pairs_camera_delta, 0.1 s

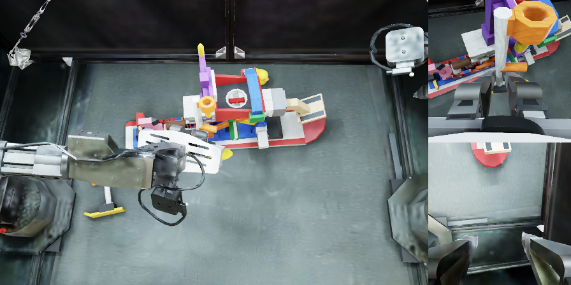R 359 -113 627, -5 16 99, 4 -99 16, 48. L -28 -16 693, 30 -22 93, 94 22 -26, 11. Camera 849, -4 -35 -94

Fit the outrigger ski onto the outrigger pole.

R: position x=+0 y=+0 z=+0 rotation rx=+0.0 ry=+0.1 rz=+0.1 | L: position x=+1 y=+3 z=+5 rotation rx=+0.9 ry=-0.4 rz=+0.6 grip=-11
